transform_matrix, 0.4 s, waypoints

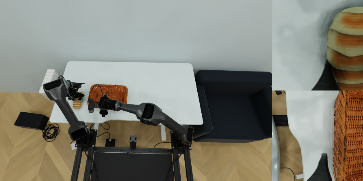R 200 211 136, 26 18 -95, 97 -2 26, 61. L 302 458 21, -3 -2 -100, -1 -100 2, 54. Camera -152 -4 1084, 46 0 -89, 2 -100 2
right matrix: -0.025 0.966 0.256 0.200 0.984 -0.022 0.176 0.211 0.175 0.257 -0.950 0.136; gripper: 0.061
left matrix: 1.000 -0.011 -0.026 0.302 -0.011 -1.000 -0.016 0.458 -0.026 0.016 -1.000 0.021; gripper: 0.054

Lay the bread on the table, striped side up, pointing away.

right matrix: -0.025 0.966 0.259 0.205 0.984 -0.022 0.177 0.211 0.176 0.259 -0.950 0.117; gripper: 0.062
left matrix: 1.000 -0.011 -0.023 0.302 -0.011 -1.000 -0.014 0.458 -0.023 0.014 -1.000 0.020; gripper: 0.085
